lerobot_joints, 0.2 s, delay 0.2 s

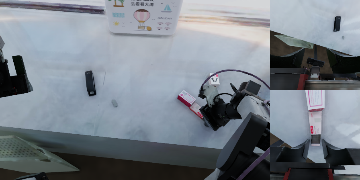R joints -27 110 68 -41 -24 -73, 329 -353 18, 28 32 -91, 74 -68 -2, 49. L joints 18 73 84 -67 0 0, 265 316 267, 52 17 -83, 30 -95 0, 86. Camera 35 -72 770, 47 5 -88, 11 -99 0
{"right_j1.pos": -27.1, "right_j2.pos": 109.7, "right_j3.pos": 67.8, "right_j4.pos": -41.5, "right_j5.pos": -24.4, "right_j6.pos": -72.7, "right_grip.pos": 56, "left_j1.pos": 17.9, "left_j2.pos": 73.2, "left_j3.pos": 84.2, "left_j4.pos": -67.4, "left_j5.pos": -0.1, "left_j6.pos": 0.3, "left_grip.pos": 99}

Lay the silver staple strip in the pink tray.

{"right_j1.pos": -27.1, "right_j2.pos": 109.1, "right_j3.pos": 68.3, "right_j4.pos": -42.6, "right_j5.pos": -24.3, "right_j6.pos": -72.7, "right_grip.pos": 56, "left_j1.pos": 17.9, "left_j2.pos": 73.2, "left_j3.pos": 84.2, "left_j4.pos": -67.4, "left_j5.pos": -0.1, "left_j6.pos": 0.3, "left_grip.pos": 100}
